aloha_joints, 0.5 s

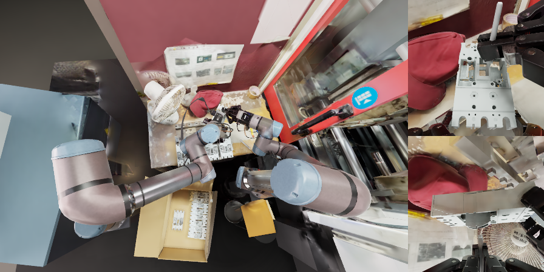R joints 66 -95 151 -188 -27 -44, 460 -253 233, 65 68 -34, -72 69 0, 6. L joints 14 -61 93 -150 -67 145, 412 -213 164, 48 -33 -81, -57 -82 0, 75. Camera 76 -3 974, 31 -14 -94, -17 -98 8
[0.248, -1.063, 1.614, -2.625, -1.171, 2.537, 0.86, 1.148, -1.652, 2.641, -3.286, -0.479, -0.773, 0.07]

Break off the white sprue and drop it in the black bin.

[0.248, -1.063, 1.614, -2.625, -1.171, 2.538, 0.40, 1.087, -1.781, 2.646, -3.070, -0.443, -0.876, 0.00]
